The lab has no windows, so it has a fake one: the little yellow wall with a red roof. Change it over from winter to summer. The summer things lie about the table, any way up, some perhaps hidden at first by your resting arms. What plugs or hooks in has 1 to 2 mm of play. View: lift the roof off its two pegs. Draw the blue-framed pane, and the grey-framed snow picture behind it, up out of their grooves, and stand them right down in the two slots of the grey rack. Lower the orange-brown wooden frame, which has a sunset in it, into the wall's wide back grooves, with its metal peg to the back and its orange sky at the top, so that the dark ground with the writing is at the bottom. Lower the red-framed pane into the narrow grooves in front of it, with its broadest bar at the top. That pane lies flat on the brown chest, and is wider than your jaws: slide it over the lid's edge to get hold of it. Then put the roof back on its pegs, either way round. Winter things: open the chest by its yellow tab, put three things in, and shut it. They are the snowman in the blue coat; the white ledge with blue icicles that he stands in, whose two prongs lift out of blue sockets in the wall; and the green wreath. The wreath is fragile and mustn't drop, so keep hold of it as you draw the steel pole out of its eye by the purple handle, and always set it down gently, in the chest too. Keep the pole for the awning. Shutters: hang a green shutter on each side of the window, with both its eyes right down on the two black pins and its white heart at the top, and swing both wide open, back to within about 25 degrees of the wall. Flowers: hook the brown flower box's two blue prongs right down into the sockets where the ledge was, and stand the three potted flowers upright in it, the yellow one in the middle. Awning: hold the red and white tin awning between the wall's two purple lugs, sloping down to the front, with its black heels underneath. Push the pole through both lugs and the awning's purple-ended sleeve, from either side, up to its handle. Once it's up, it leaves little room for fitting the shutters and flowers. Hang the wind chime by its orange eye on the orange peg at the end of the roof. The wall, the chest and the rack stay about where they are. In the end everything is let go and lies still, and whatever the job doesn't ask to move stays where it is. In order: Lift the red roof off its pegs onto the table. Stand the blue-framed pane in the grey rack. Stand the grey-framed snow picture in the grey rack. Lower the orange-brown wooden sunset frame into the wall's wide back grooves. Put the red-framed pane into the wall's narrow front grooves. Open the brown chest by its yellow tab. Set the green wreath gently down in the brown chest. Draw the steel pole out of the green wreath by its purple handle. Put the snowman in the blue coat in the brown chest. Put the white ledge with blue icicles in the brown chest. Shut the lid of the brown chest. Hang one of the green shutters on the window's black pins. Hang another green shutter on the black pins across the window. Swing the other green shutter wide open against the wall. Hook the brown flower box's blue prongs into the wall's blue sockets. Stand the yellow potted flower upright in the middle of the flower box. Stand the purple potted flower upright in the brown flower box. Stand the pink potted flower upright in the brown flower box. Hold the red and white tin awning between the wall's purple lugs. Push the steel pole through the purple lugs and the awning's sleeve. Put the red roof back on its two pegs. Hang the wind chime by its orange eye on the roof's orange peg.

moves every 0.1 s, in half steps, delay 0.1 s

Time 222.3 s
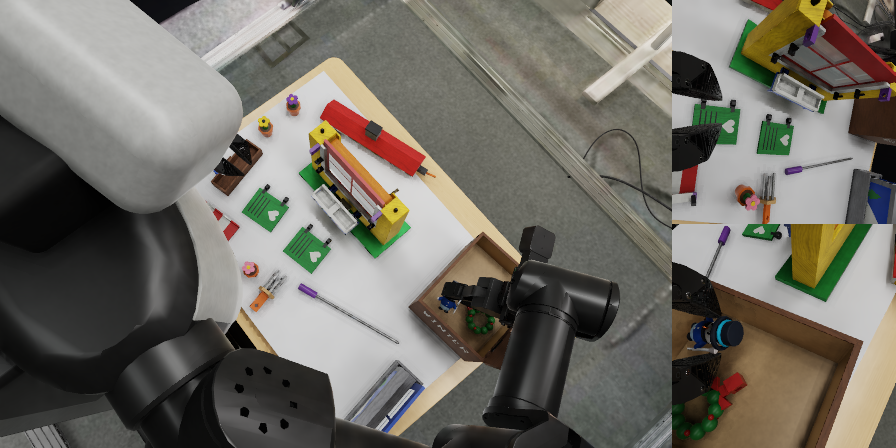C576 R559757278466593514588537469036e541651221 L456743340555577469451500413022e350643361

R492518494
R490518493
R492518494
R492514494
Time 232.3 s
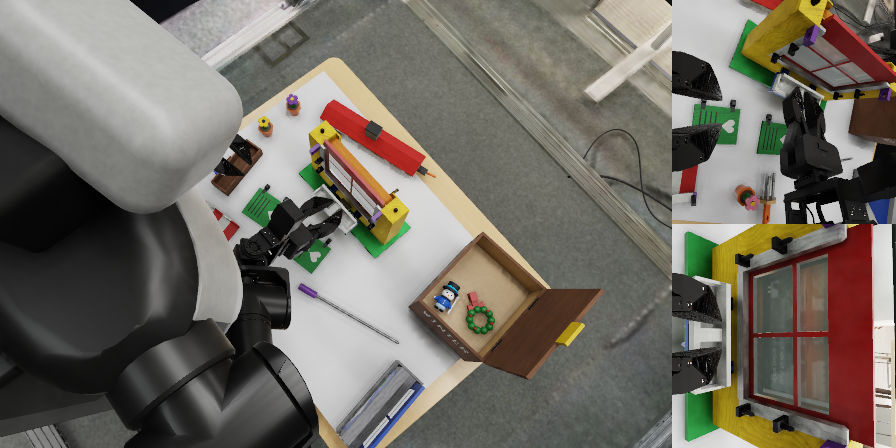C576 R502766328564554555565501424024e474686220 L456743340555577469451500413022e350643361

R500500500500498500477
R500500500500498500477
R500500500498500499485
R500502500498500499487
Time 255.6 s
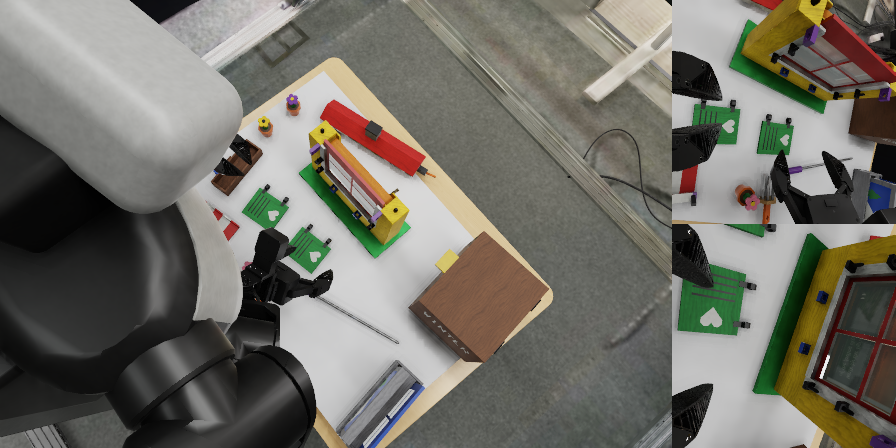C576 R490772302549574546581481444093e459676199 L456743340555577469451500413022e350643361

R472512503505506518500
R472510503504506515500
R481508499502502508500e513502499
R483508501500502507500e517504499
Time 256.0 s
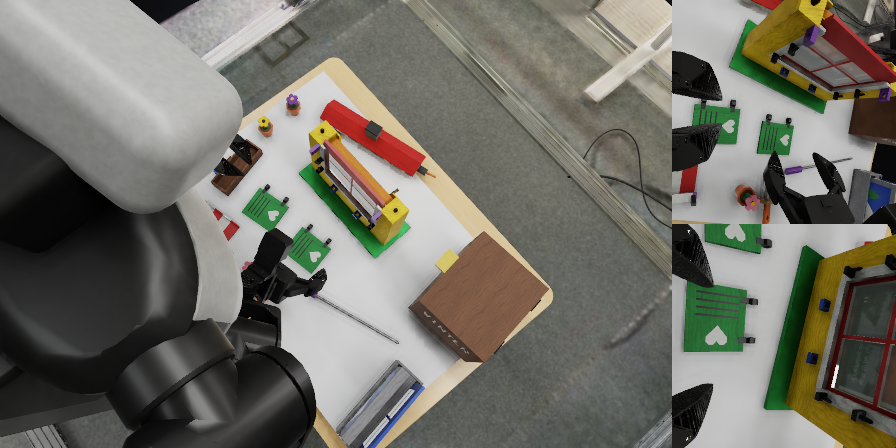C576 R486773302543577546580492440093e459676199 L456743340555577469451500413022e350643361

R488506504503502507500
R486504507504502508500
R483508503502502508500
R484508502502502508500
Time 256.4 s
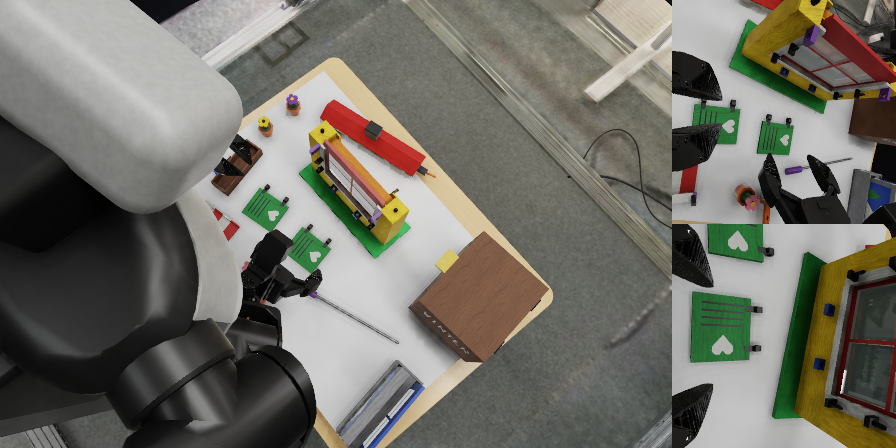C576 R484774303540579547579496439093e461677199 L456743340555577469451500413022e350643361

R484506502502502508500e513502499
R489504498e513502499
hold
hold
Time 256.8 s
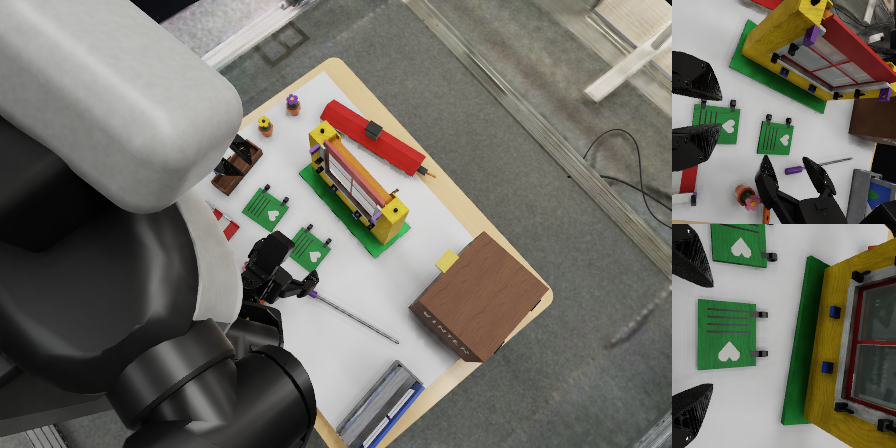C576 R482775303538580547579500438093e462677199 L456743340555577469451500413022e350643361

hold
R507516514
R516528523502500501500
R517528526
R514524519
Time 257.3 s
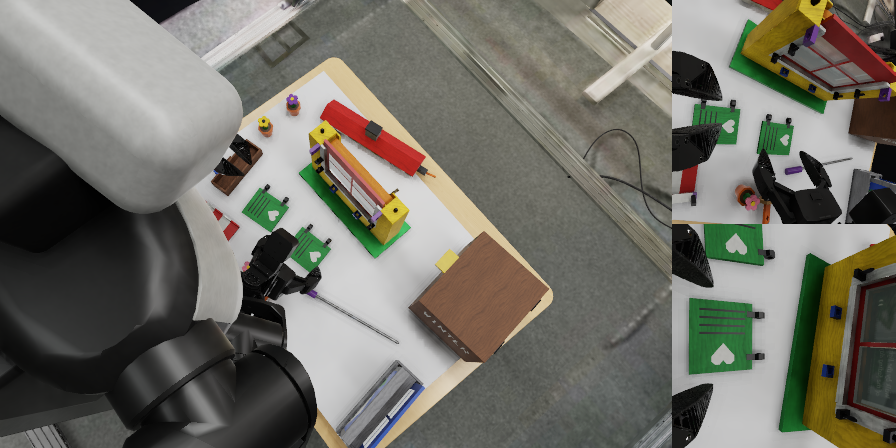C576 R484779306537579548579500438093e463679203 L456743340555577469451500413022e350643361

R511520517e521512519
R508516513e526510515
R508514510
R506514506
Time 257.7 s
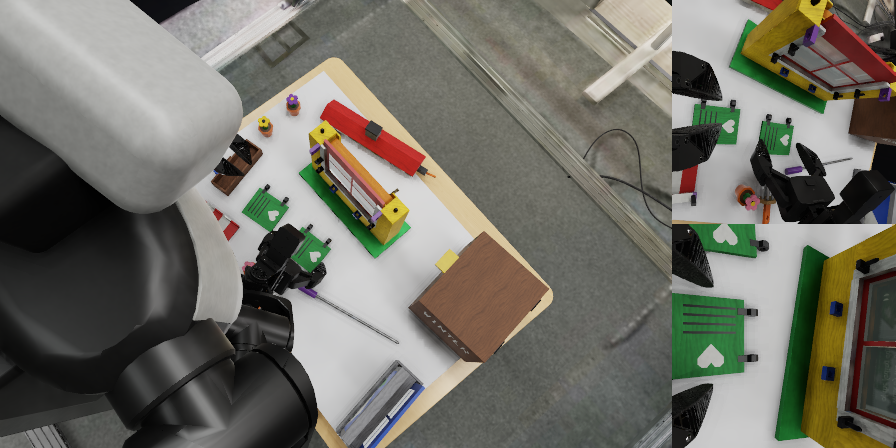C576 R486783308537579548579500438093e466681206 L456743340555577469451500413022e350643361

R503508507
R502508508
R502510511e518506509
R503510509e521506509
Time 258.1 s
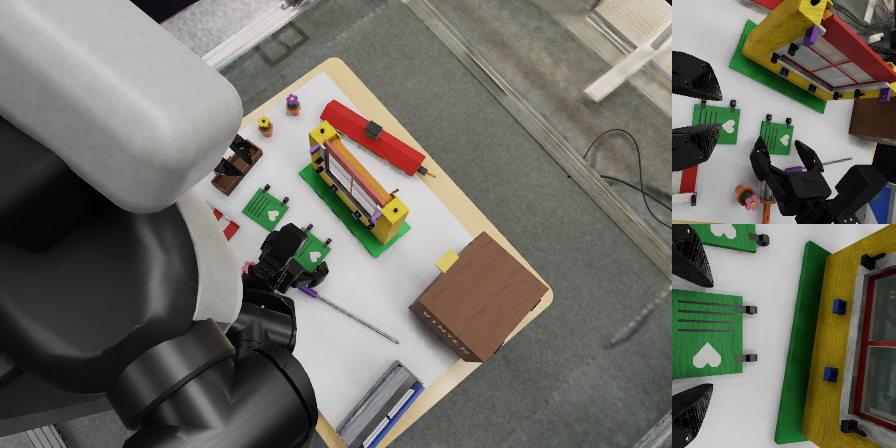C576 R487785310537580548578501438093e467682208 L456743340555577469451500413022e350643361

R504504505
hold
R498502499502500501460
R498502499502500501460
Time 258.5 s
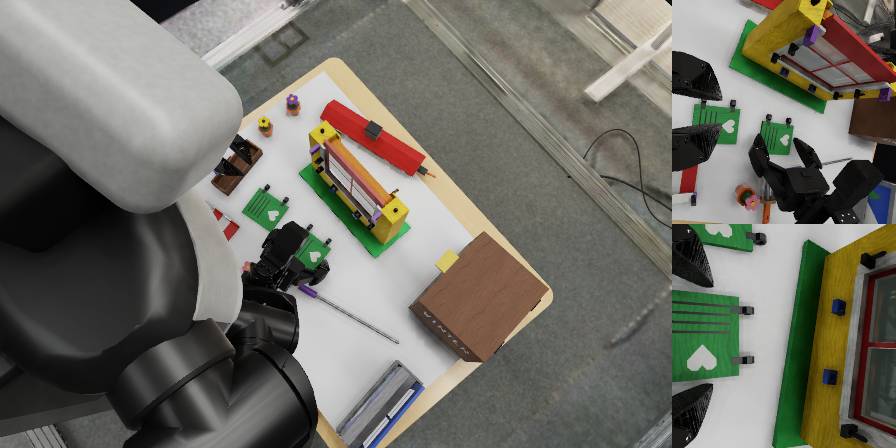C576 R488785311537579549578501438088e469682209 L456743340555577469451500413022e350643361

R498502496500498500460
R494500494500500500460
R493500496500500500460
R495500497500500500460
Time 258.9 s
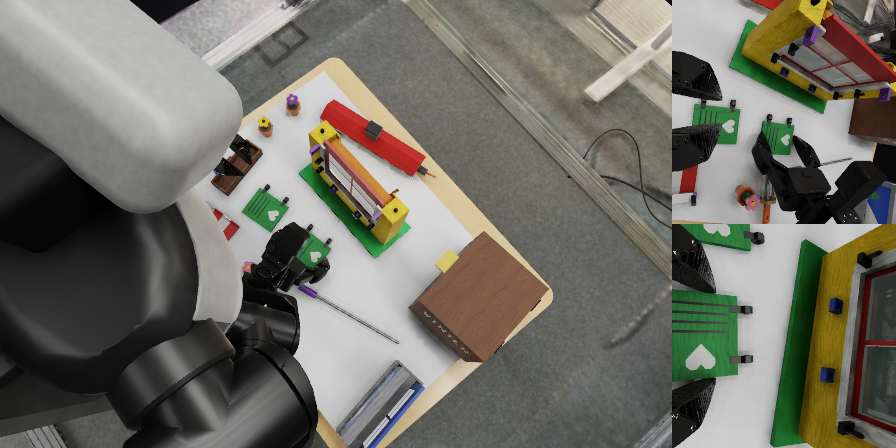C576 R488785310538579549579501438083e469682208 L456743340555577469451500413022e350643361

R493500496
R493502496
R493502496
R492502497
R492502497
R493502496
R493502496
R493502496
R493502496
R493502496
R495502497
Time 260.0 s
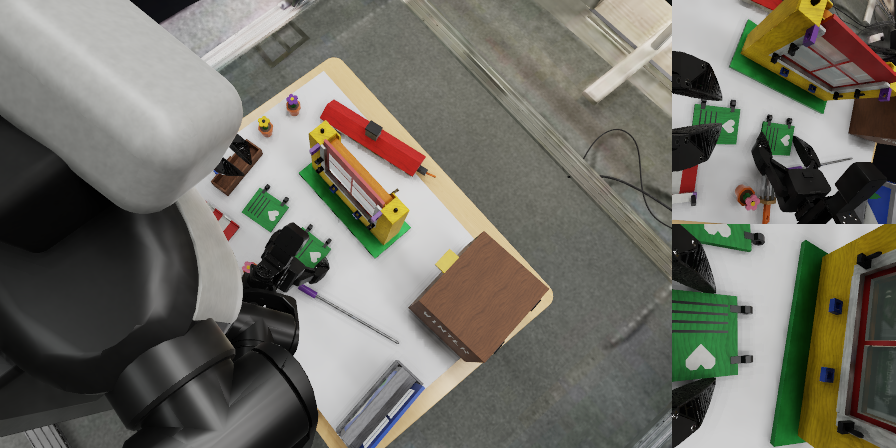C576 R488785310538579549579501438083e469682208 L456743340555577469451500413022e350643361

R498500499
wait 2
R498474499
R498448499
R503440499501498496490
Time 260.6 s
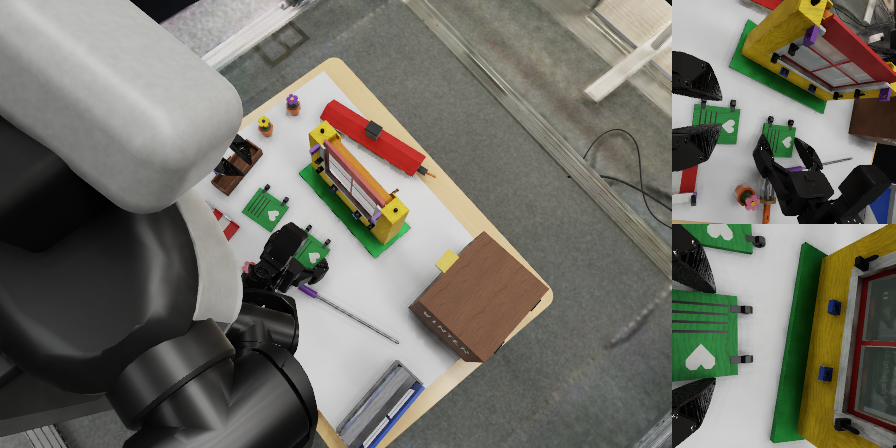C576 R487780310537579549579501439083e470681205 L456743340555577469451500413022e350643361

R508446496501496491490
R512460489499490483490
R516472487499484476490
R517478482499482473490
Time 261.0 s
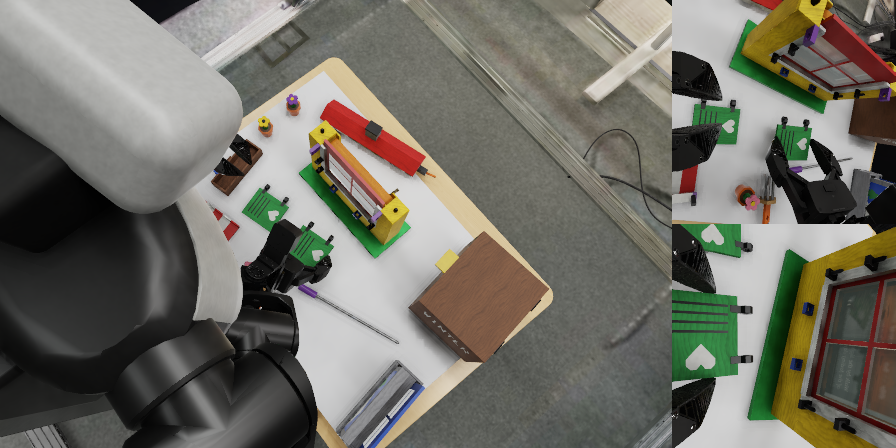C576 R490771308544574551582490444083e472679200 L456743340555577469451500413022e350643361

R522478481498482470490
R526476483498482467490
R526476486499482468490
R526476486499482468490
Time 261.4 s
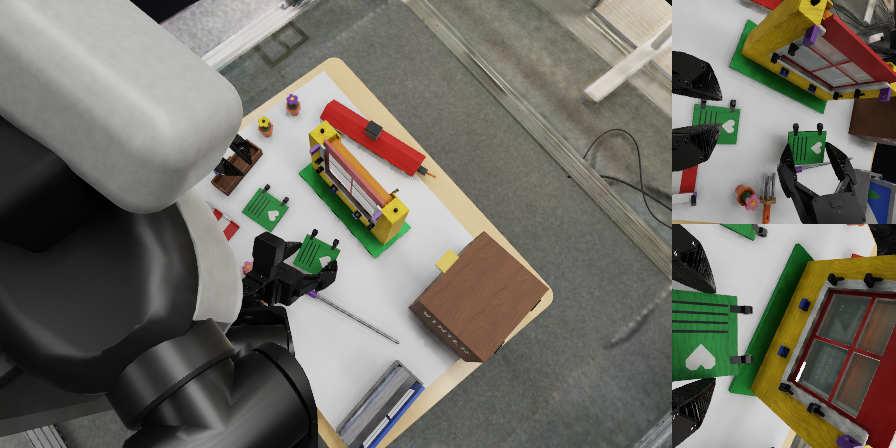C576 R495766303552564557584470455083e477677196 L456743340555577469451500413022e350643361

R527478482498482467490
R526478483498480467490
R526480483498480467490
R527480484498482467490
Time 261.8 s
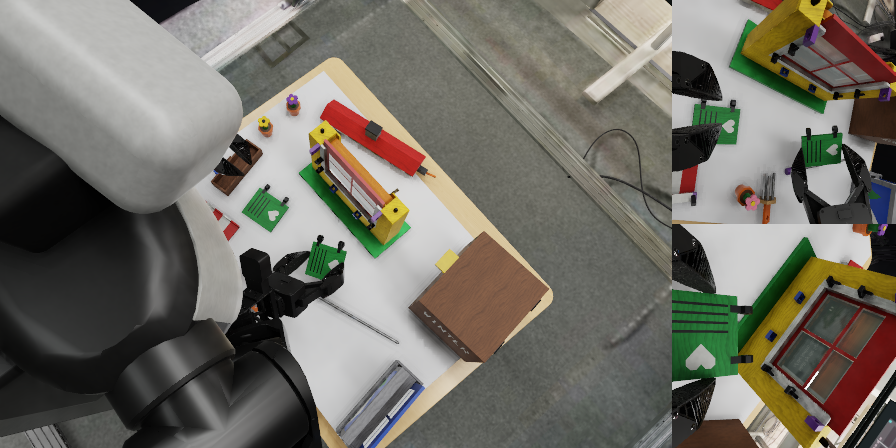C576 R500761299558551564580449468083e482675192 L456743340555577469451500413022e350643361

R527480484499482468490
R528480490499482468490
R531484494498482467490
R531484504498482467490
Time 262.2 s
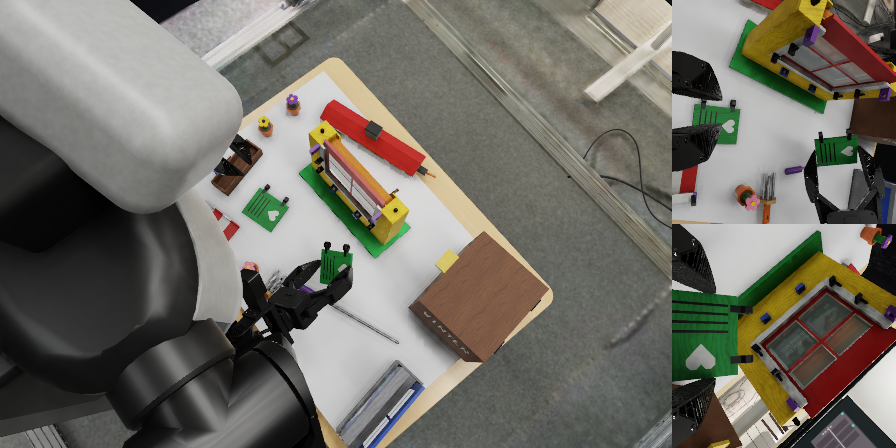C576 R505757297559538571570432478083e487674191 L456743340555577469451500413022e350643361

R533486508496482466490
R533486512498482467490
R533488515498482467490
R535490516498482467490
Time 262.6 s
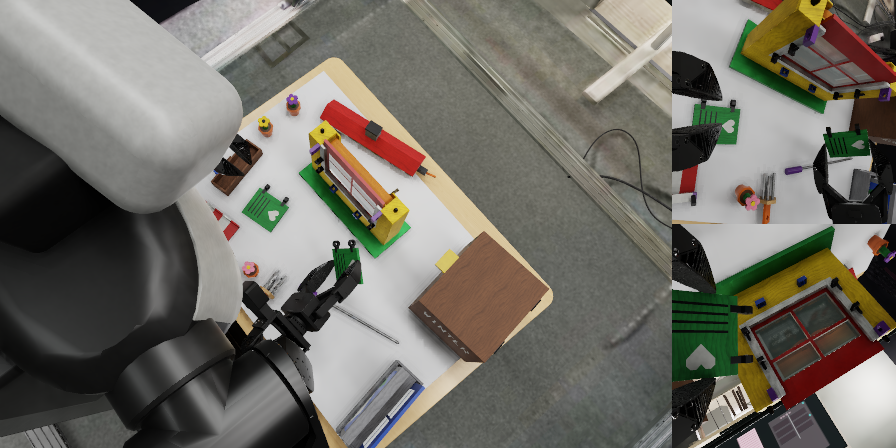C576 R510754299557525578554417488083e492674192 L456743340555577469451500413022e350643361

R535488516498482467490
R535488516499482466490
R535488516499482466490e516504516
R537488517498482467490
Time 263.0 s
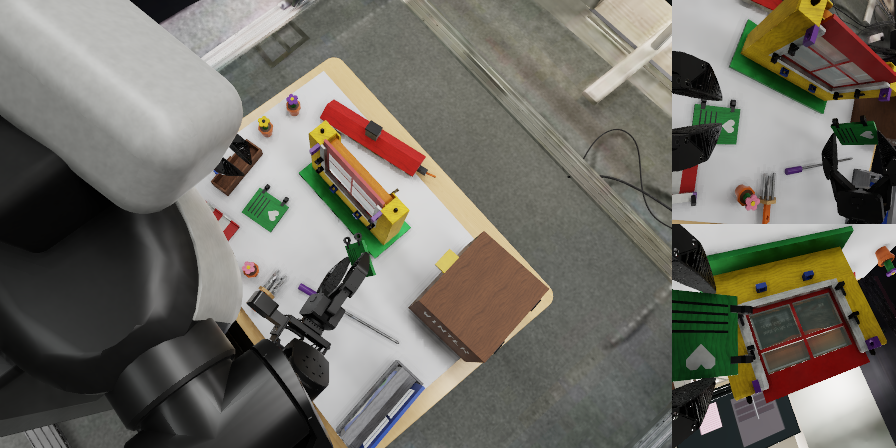C576 R515752301550513586533406495083e496674195 L456743340555577469451500413022e350643361

R535490516498486470490
R526492512499492480490
R519494511499492483490
R518492512499490483490
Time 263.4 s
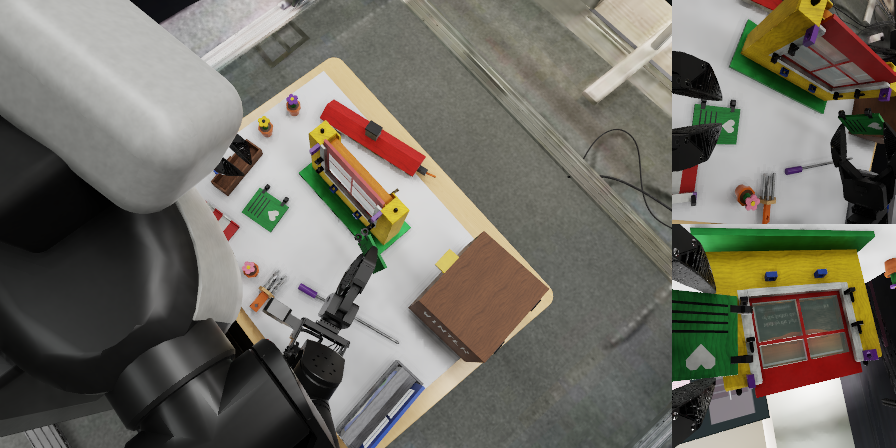C576 R520750304544506590518402498083e499675197 L456743340555577469451500413022e350643361

R521492512499490483490
R518494509498492484490
R517494507500494486490
R516494508500492486490
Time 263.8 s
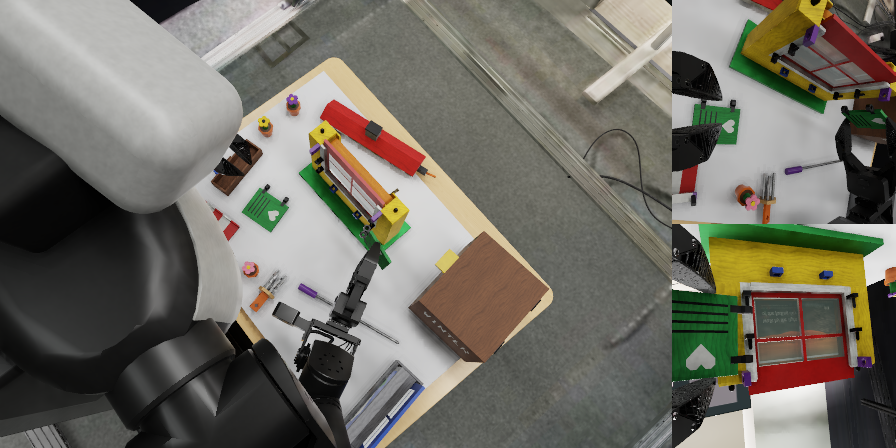C576 R522749305539502592507400499083e502675199 L456743340555577469451500413022e350643361

R518494509498492484490
R514494507499496490490
R509498504
R505498503
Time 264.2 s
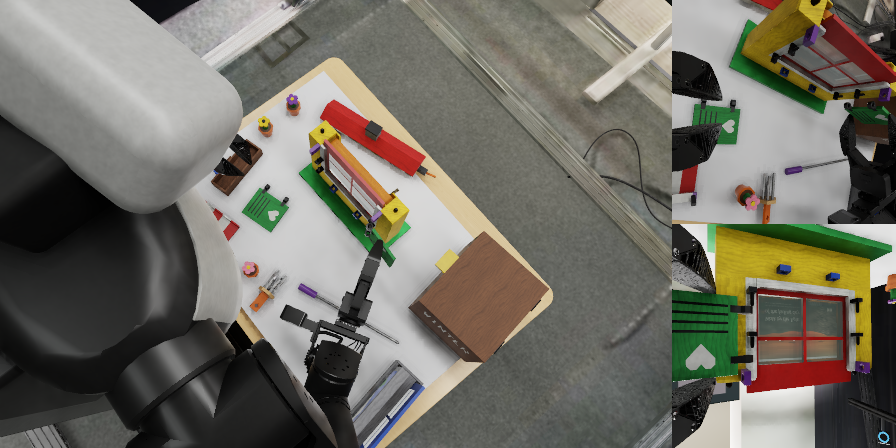C576 R524748306536501593501400500083e503675200 L456743340555577469451500413022e350643361

R505496503
R507496504
R507496504
R505496503
R505498503
R505498503
R505498503
R505496503
R504496505
R502498504
R502498504
R503498502
R503498502
R502498504
R502498504
R502498504
R502498504
R502498504
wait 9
R502500504
R505500511
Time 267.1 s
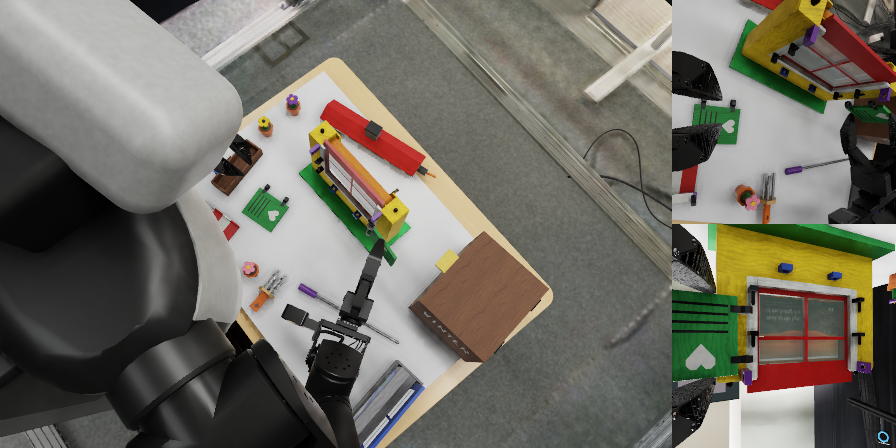C576 R525748306536500593500400500083e503675200 L456743340555577469451500413022e350643361

R503500509
R503500509
R502502511501500503490
R502500508
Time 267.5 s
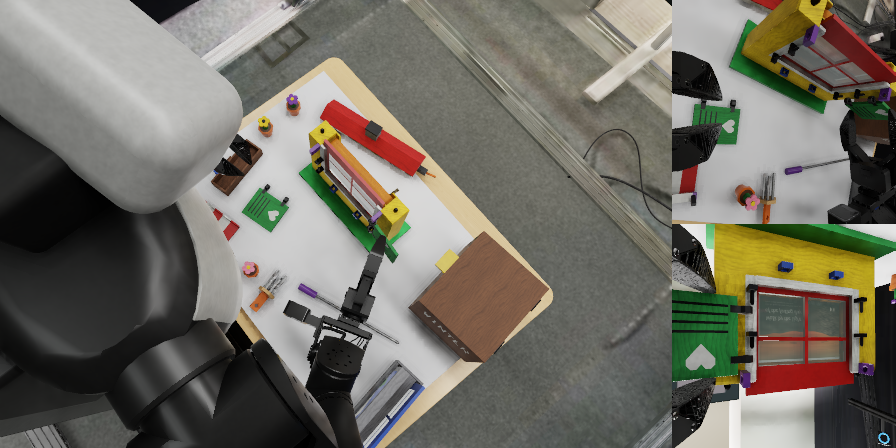C576 R525748309536500593501400500083e503675201 L456743340555577469451500413022e350643361

R504500508
R505502511
R503500509
hold
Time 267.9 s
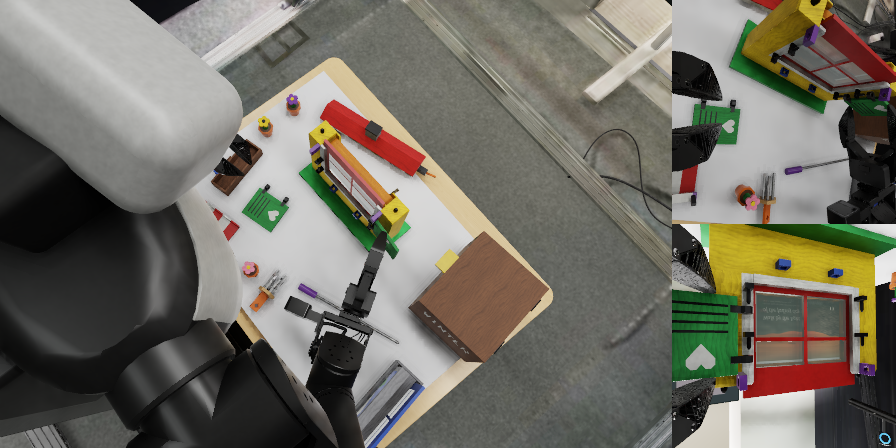C576 R526748310536500593501400500083e504676203 L456743340555577469451500413022e350643361

hold
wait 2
R500502500
hold
R499502502
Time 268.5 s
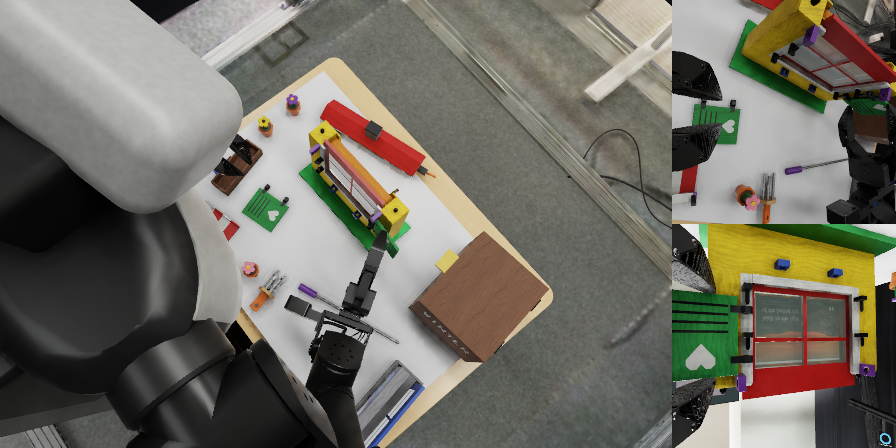C576 R526749310536501593501400500083e503676203 L456743340555577469451500413022e350643361

R499502502
R499502502
R500502500
R500504500
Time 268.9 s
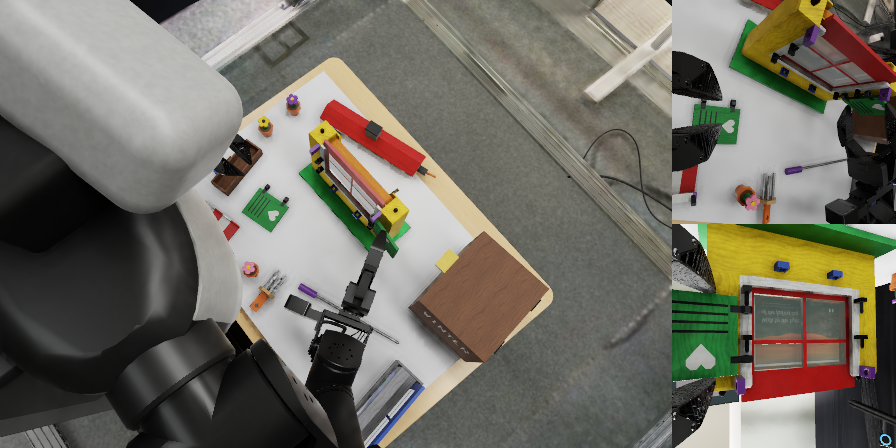C576 R526749311536501593501400500083e503676204 L456743340555577469451500413022e350643361

hold
R499504502
hold
R500504500
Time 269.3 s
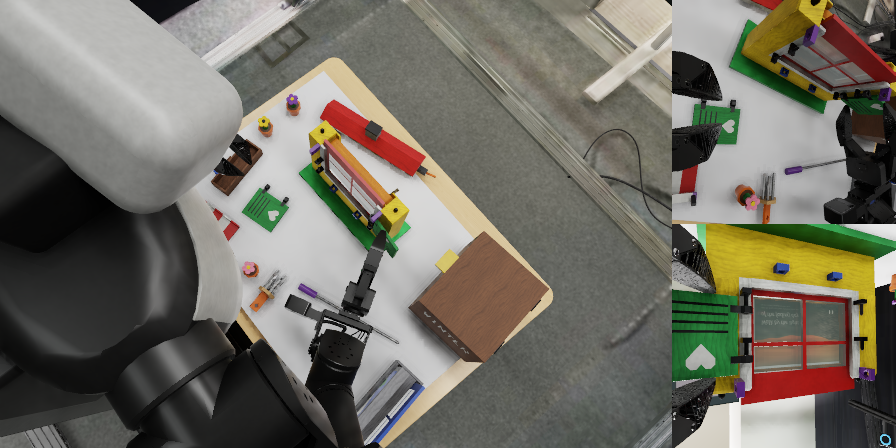C576 R526750311536500593501400500083e503677204 L456743340555577469451500413022e350643361

R501506498
R501510498
R500512500
R500508500
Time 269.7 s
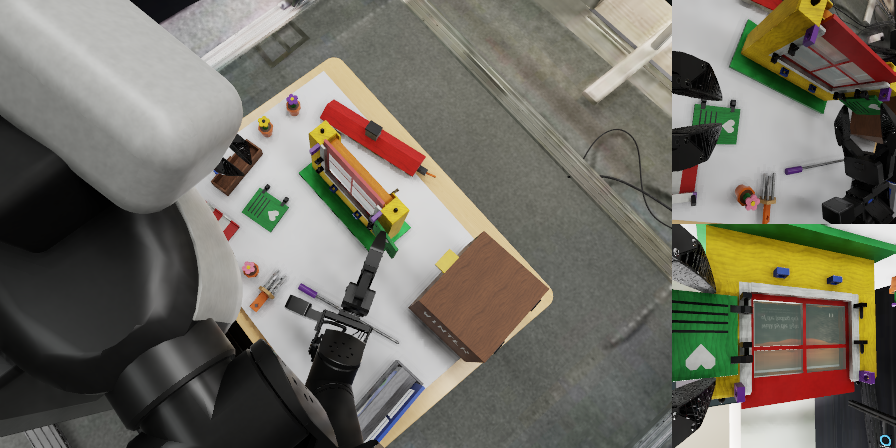C576 R526752311536500593501400500083e502677206 L456743340555577469451500413022e350643361

R500508500
R500508500
R500506500
hold
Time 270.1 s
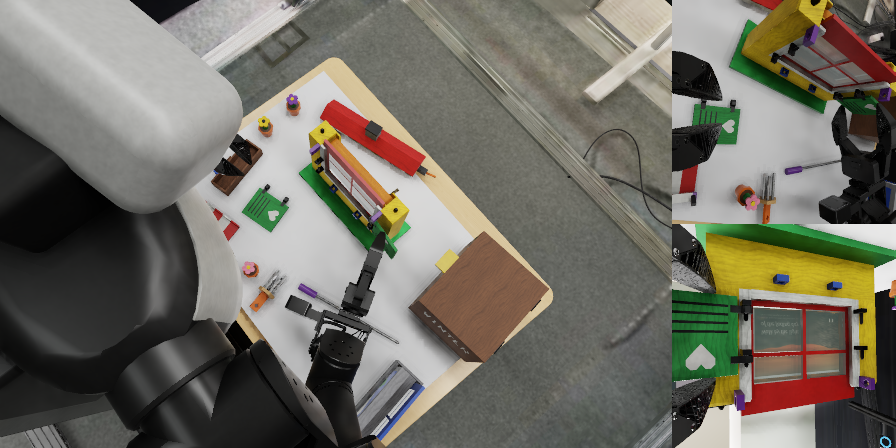C576 R526753311536500593501400500083e502678207 L456743340555577469451500413022e350643361

hold
hold
R500500500500502500514
R500500500500502500510
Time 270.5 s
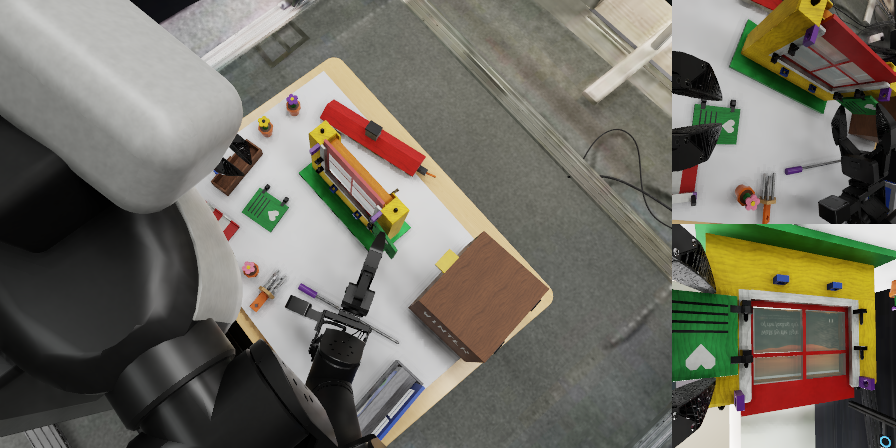C576 R526753311536500593501400500084e502678207 L456743340555577469451500413022e350643361

R500500500499500502508
hold
hold
hold
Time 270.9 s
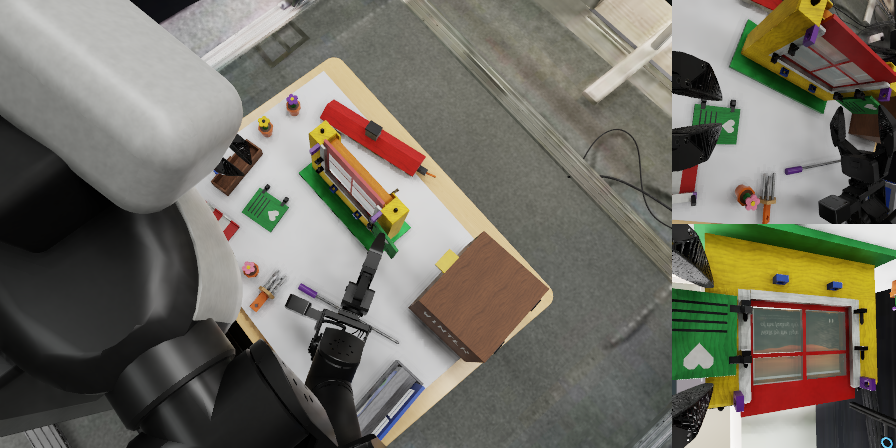C576 R526753311536501593502400500092e502678207 L456743340555577469451500413022e350643361

hold
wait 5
R491500477 L499508497501490503540
R484500458 L502514494499480504540
R477504444 L506518484497472505540
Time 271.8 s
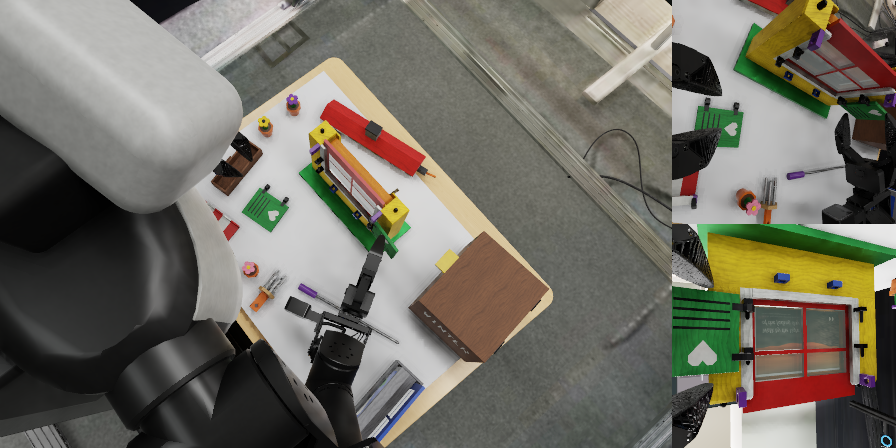C576 R525753307536501593502400500092e502677205 L456745340556579473457499410050e349646357

R475502445 L507522486497466505540
R482502466 L507522483496466507531
R491502489 L507522483496466507519
R496500499 L510522485497464505508
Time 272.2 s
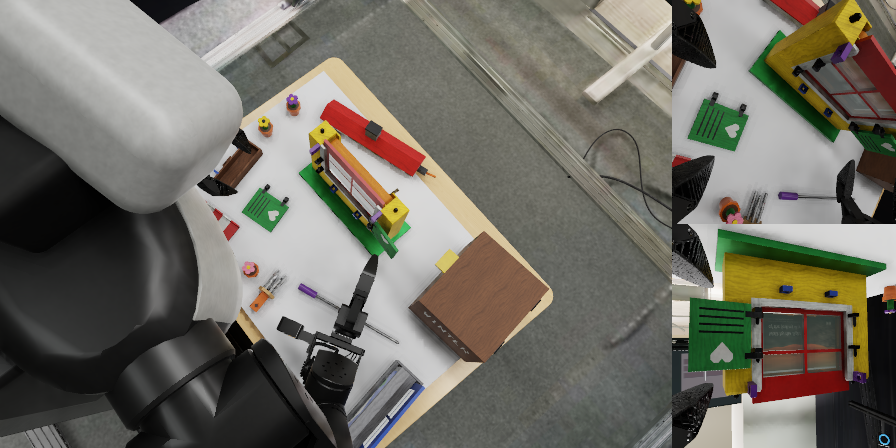C576 R522753301536501593502400500092e501676200 L456750339556582486481497402091e348653346

R497502498 L508524484497464505500
R497500498 L508522484497466505500
R497502498 L508522484496466507500
R497502498 L507524486497464508500
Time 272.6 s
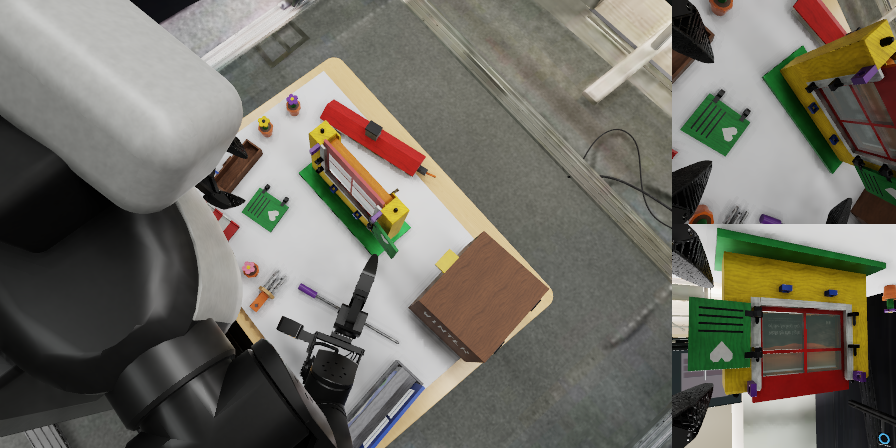C576 R522753301536501593502400500092e501676200 L457756336554584500507495400093e350660331

R497502498 L509524487497464508500
R497502498 L507526483496464507500
R497502498 L508526484497464505500
R496500499 L507526483496464507500
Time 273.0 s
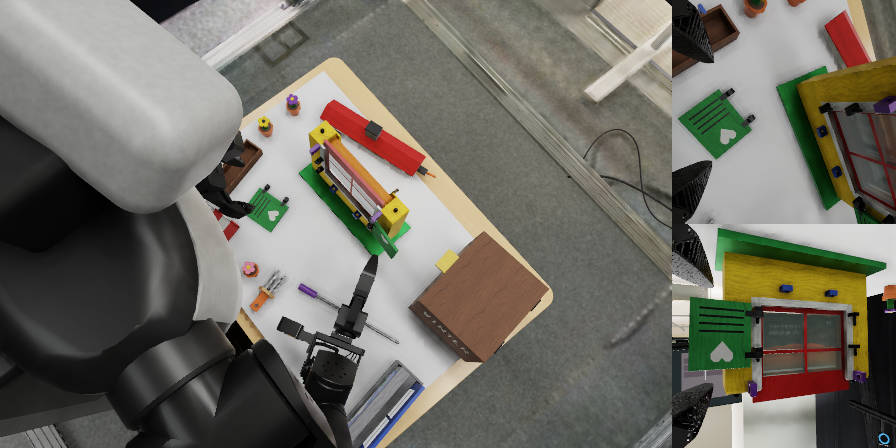C576 R522753300536501593502400500092e501676200 L458761335548587513533496406093e355667315

L504526483496466507500
L507526486497466505500
L504528486497464508500
L504526486497464508500e538514461
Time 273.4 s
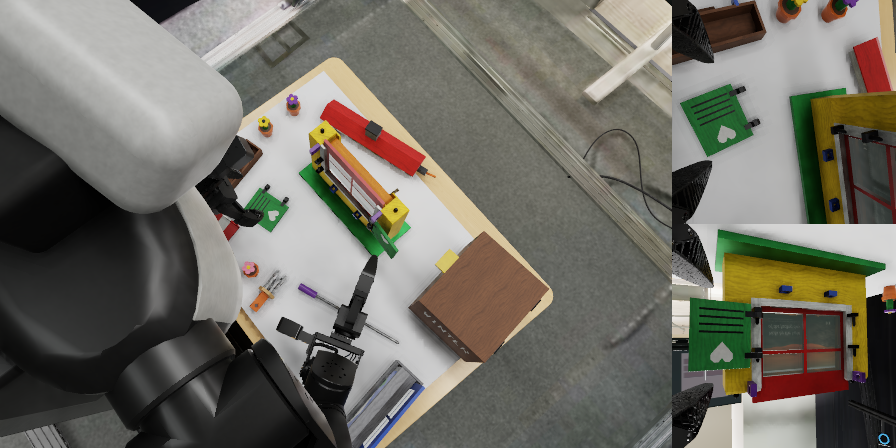C576 R522753300536501593502400500092e501676200 L458767332538590522556497417093e363670301

L508524488498466506500e532514478
L506516492499482504500
L506514487496484502500
L503514495498480503500
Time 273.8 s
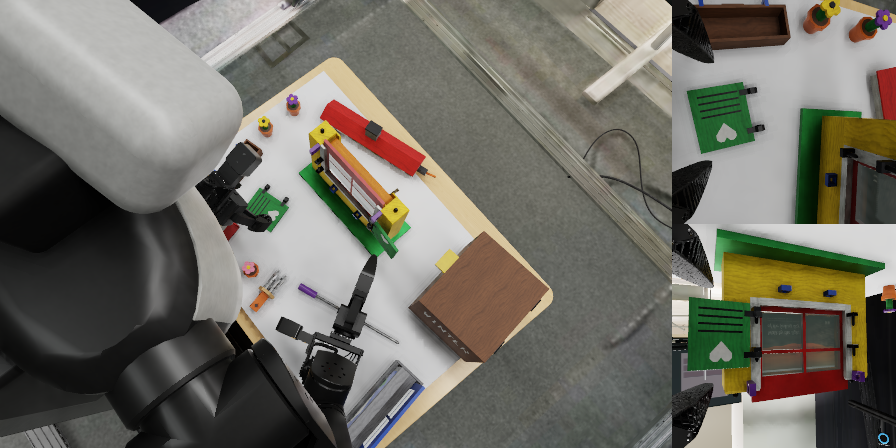C576 R522753300536501593502400500092e501676200 L458770330530591528570498429093e368672296

L503514495499480504500e514510504
L504510498499484502500e504512522
L503512495499490502500
L502514494499486504500
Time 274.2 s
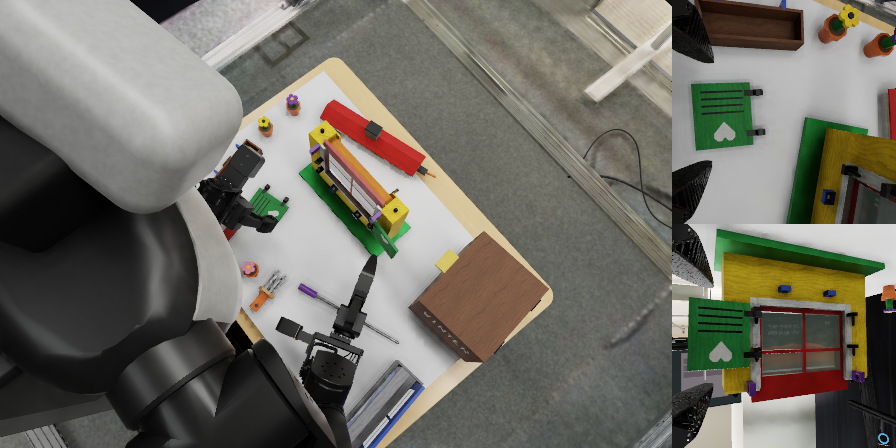C576 R522753300536501593502400500092e501676200 L458773330524592530579500438093e371673295

L506512492499484504500
L505504496499492502500e502508516
L505500496e492506523
L502500504
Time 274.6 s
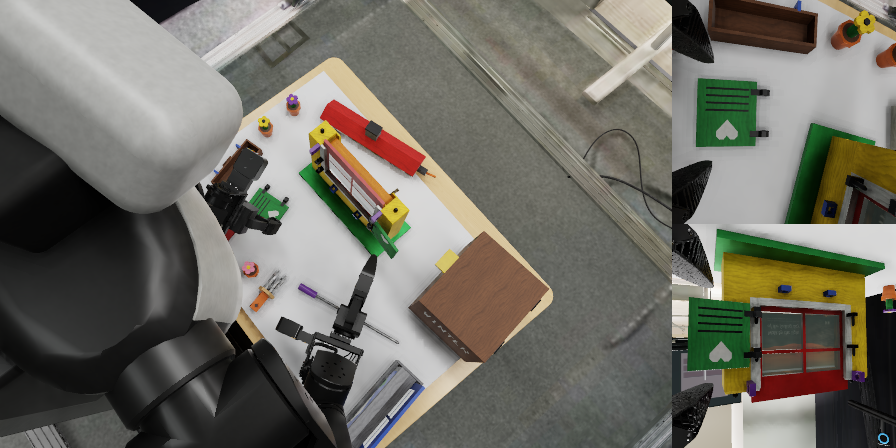C576 R522753300536501593502400500092e501676200 L459774329521593531583501444093e373674294

hold
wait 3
L504520505
L509536508501500498500
L509538511e508518539
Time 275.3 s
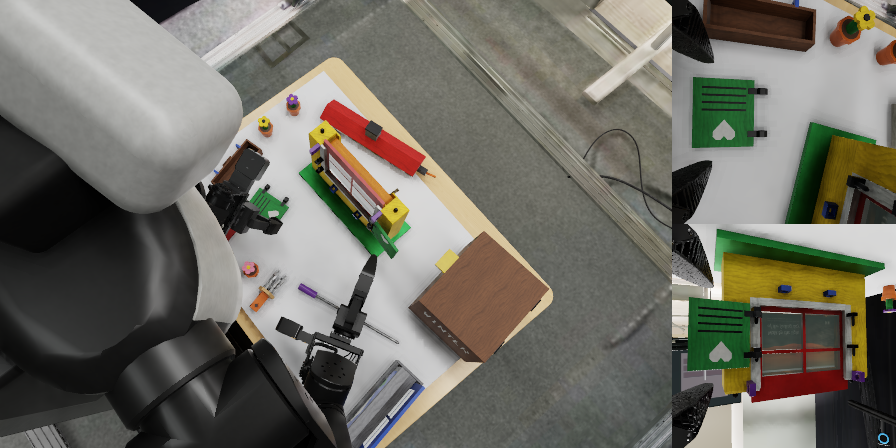C576 R522753300536501593502400500092e501676200 L460778330521592532582500443093e374676297

L506520506e497514544
L504516508
L507518504
L506518506e503510536
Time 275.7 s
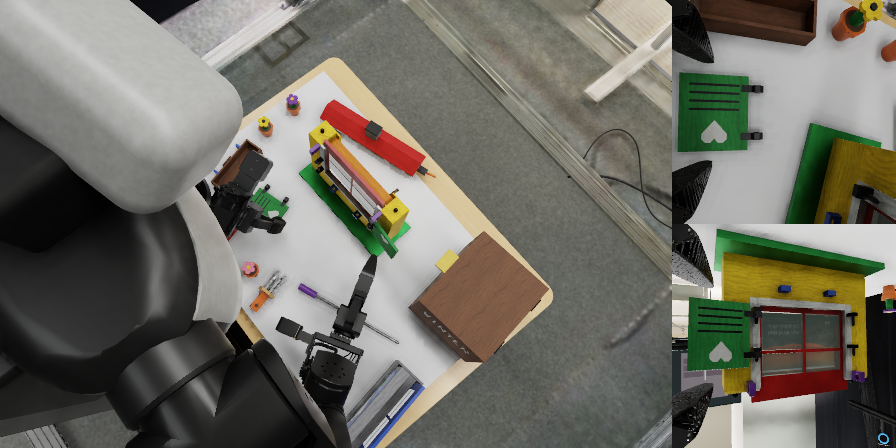C576 R522753300536501593502400500092e501676200 L461782331521592532582501443093e375678304

L506516506e500510543
L504514508
L503508502
L503508502e500506529
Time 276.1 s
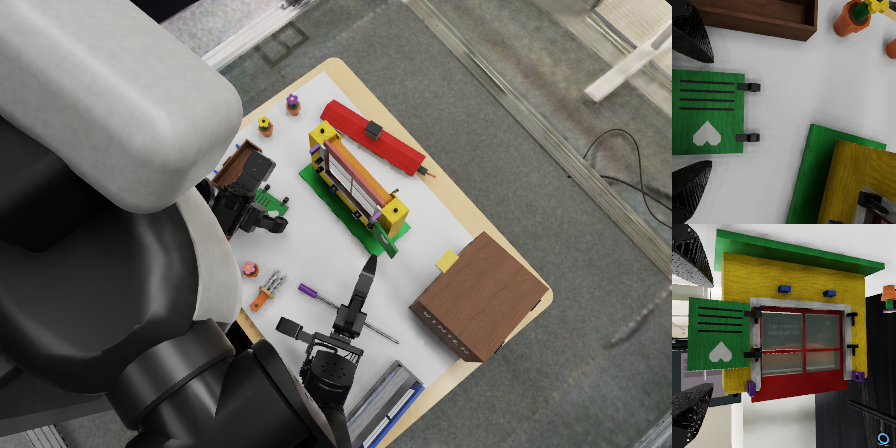C576 R522753300536501593502400500092e501676200 L461785332521592532582501443093e376680309

L505512503e502506537
L503512507
L502504501
hold
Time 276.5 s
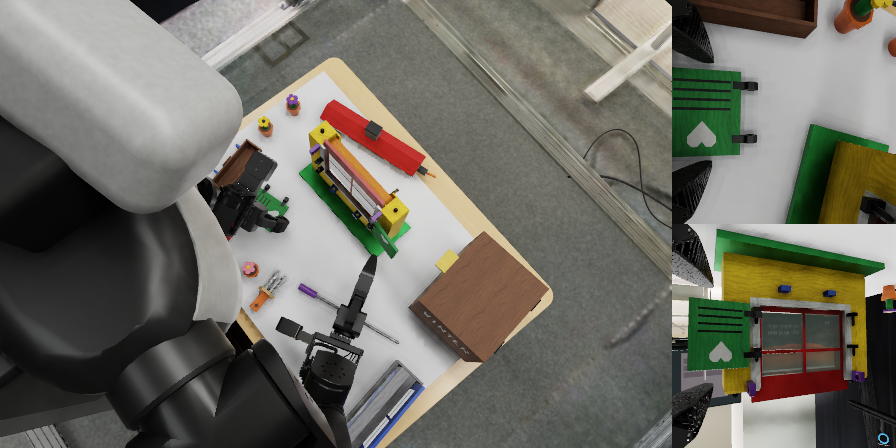C576 R522753300536501593502400500092e501676200 L462787333521592532582501443093e376681313

L501500498501500498460
L501500498501500498460
L499502497500500500460
L498502496497500501460
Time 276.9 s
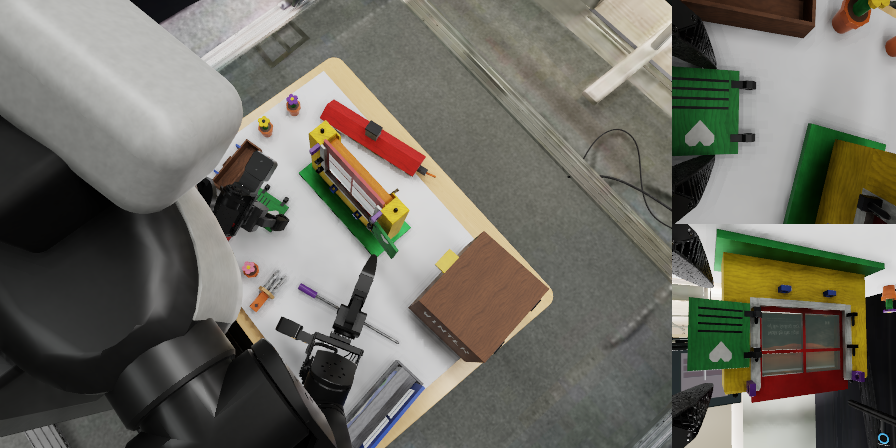C576 R522753300536501593502400500092e501676200 L462786333522592533583500444083e376681313

L498502496497500501460
L498502496500500500460
L498502496
L498502496
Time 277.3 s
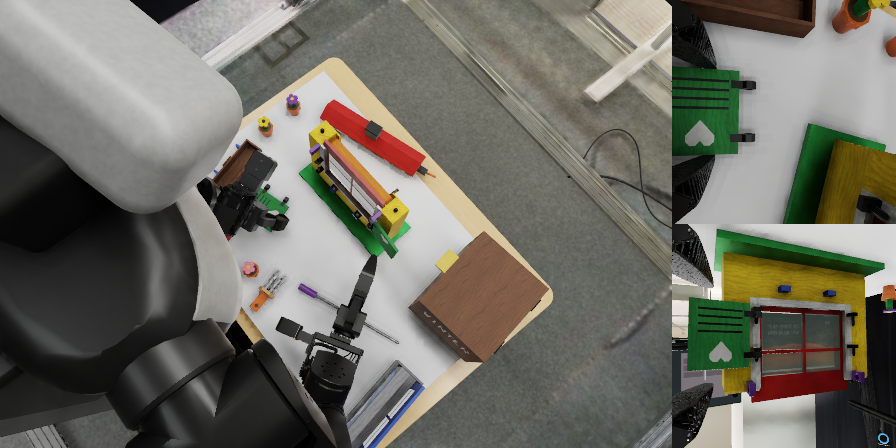C576 R522753300536501593502400500092e501676200 L462786333522592533583500444083e376680313

L498502496
L498502496
L498502496
L498502496
L498502496
L498502496
L498476499
L498450499
L507440507499500494490
L512446508497500491490e471488529
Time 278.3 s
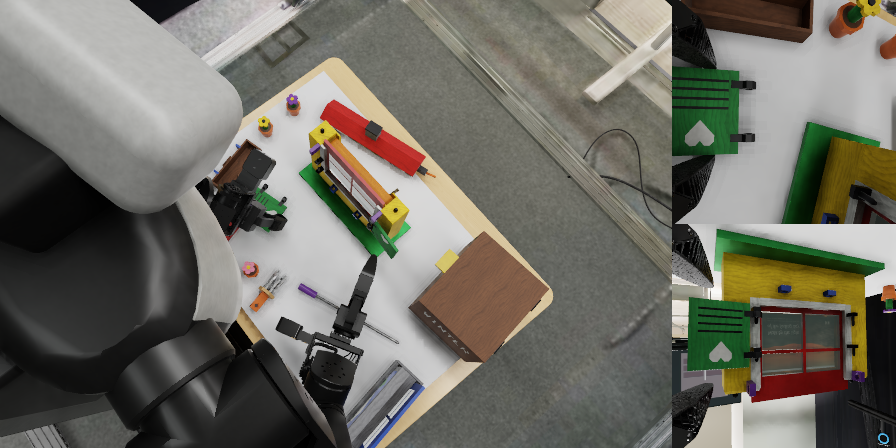C576 R522753300536501593502400500092e501676200 L463779332523592531582498443083e373679314

L516462506491500484490e472488539
L525474502486504478490
L526480501481504475490
L527482506479502474490
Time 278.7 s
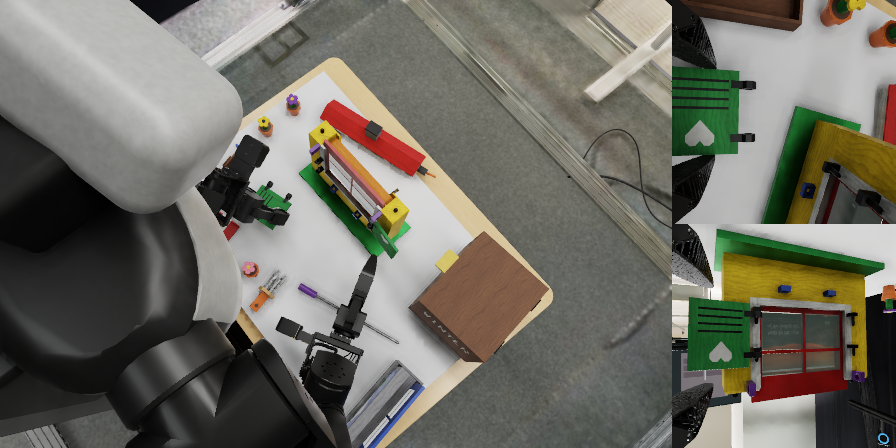C576 R522753300536501593502400500092e501676200 L467773331537591519580480443083e367676320

L526484508479502474490
L526482508482502473490
L524484507481502475490
L524486504479504474490
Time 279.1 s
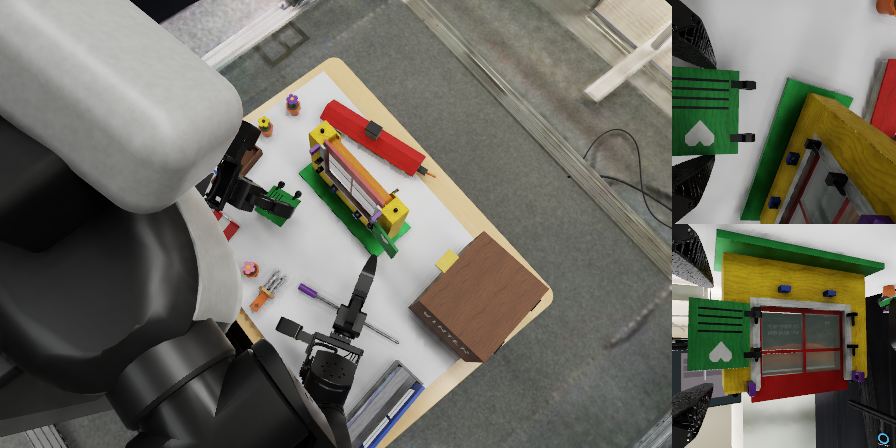C576 R522753300536501593502400500092e501676200 L474770329555583503572455447083e364674325

L525486509479504474490
L525486509481502475490
L528486509482502473490
L529486507479502474490
